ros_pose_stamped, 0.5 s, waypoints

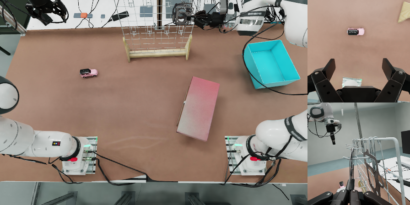R 644 -157 396, 18 98 -3, 97 -19 -18, 3. L 564 509 465, -2 2 -100, 12 -99 -2, 89. Camera -60 15 1033, 33 3 -94, -1 -100 -4
right_pose: {position: {x: 0.6443, y: -0.1567, z: 0.3963}, orientation: {x: -0.591, y: -0.406, z: -0.493, w: 0.492}}
right_gripper: {position: 0.0026}
left_pose: {position: {x: 0.5638, y: 0.5088, z: 0.4655}, orientation: {x: -0.998, y: -0.062, z: 0.012, w: 0.011}}
left_gripper: {position: 0.0886}

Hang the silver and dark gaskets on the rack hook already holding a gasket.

right_pose: {position: {x: 0.6521, y: -0.1536, z: 0.3897}, orientation: {x: -0.588, y: -0.405, z: -0.494, w: 0.496}}
right_gripper: {position: 0.0000}
